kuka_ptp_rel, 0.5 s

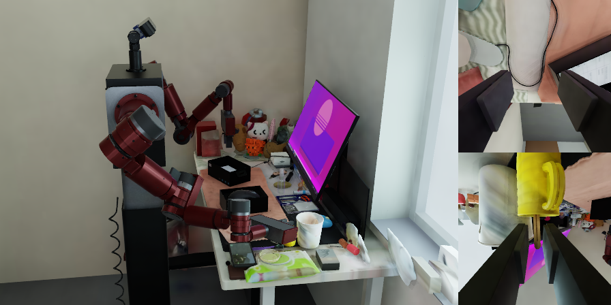R joints 131 -112 139 86 32 -90 -79, 481 -337 86, 70 67 -26, -69 72 0, 15. L joints -114 -90 107 -113 -9 135 -24, 388 427 122, 1 1 -100, 2 -100 -1, 48. Camera 79 -1767 882, 13 93 -34, 99 -14 0

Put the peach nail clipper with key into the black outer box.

R: PTP_REL {A1 0.91, A2 6.39, A3 -9.32, A4 5.02, A5 1.23, A6 -12.46, A7 -4.72}
R: GRIP(44.5)
L: PTP_REL {A1 -2.56, A2 -6.85, A3 9.50, A4 16.70, A5 11.50, A6 -21.44, A7 -11.85}
L: GRIP(43.8)
